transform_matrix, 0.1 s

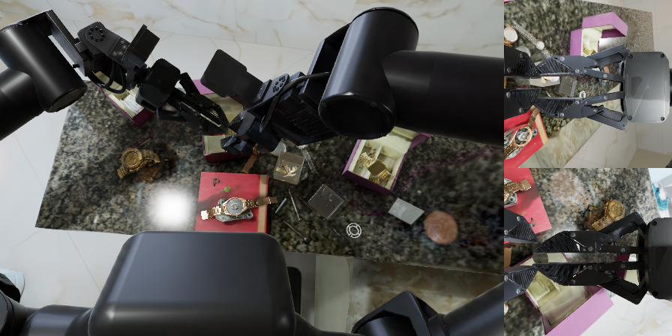R 354 16 174, 16 47 -87, 94 -34 -1, 28. L 367 39 184, -29 -82 -50, -94 34 -1, 12. Camera 113 -52 761, 29 4 -96, 9 -100 -1
right matrix: 0.296 0.941 0.162 0.354 0.817 -0.338 0.467 0.016 0.495 -0.006 -0.869 0.174; gripper: 0.028
left matrix: -0.175 -0.942 -0.288 0.367 -0.467 0.337 -0.817 0.039 0.867 -0.008 -0.499 0.184; gripper: 0.012

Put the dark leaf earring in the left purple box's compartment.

right matrix: 0.301 0.939 0.169 0.356 0.815 -0.345 0.467 0.012 0.496 -0.003 -0.868 0.181; gripper: 0.069
left matrix: -0.174 -0.940 -0.293 0.365 -0.467 0.341 -0.816 0.038 0.867 -0.004 -0.499 0.183; gripper: 0.006
